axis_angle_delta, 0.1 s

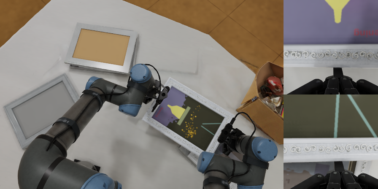R 348 -352 107, 18 13 -97, 95 -29 14, 1. L 464 22 105, 8 -21 -98, -94 30 -14, 1. Camera 125 -14 1148, 30 9 -95, 28 -96 0

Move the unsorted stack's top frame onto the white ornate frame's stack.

right position: -1.0 -1.1 -0.1; rotation: 0.38 0.01 -0.93 0.9; gripper: 0.0
left position: -0.6 -1.7 -0.1; rotation: -0.46 0.04 -0.89 1.1; gripper: 0.0
